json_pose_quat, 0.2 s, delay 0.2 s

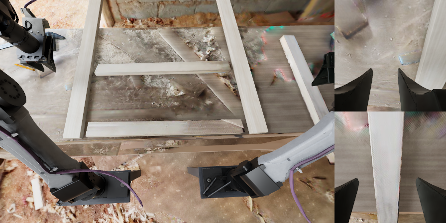R 326 -614 86, 33 0 -94, 4 -100 1, 86. L 416 430 82, 20 9 -97, 0 -100 -9, 38. Camera 59 5 566, 33 -3 -94, -4 -100 2
{"right": {"position": [0.326, -0.614, 0.086], "rotation": [0.003, 0.986, 0.020, 0.168], "gripper": 0.086}, "left": {"position": [0.416, 0.430, 0.082], "rotation": [0.046, -0.994, 0.005, -0.103], "gripper": 0.038}}

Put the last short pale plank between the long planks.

{"right": {"position": [0.322, -0.617, 0.070], "rotation": [-0.003, 0.988, 0.018, 0.155], "gripper": 0.087}}
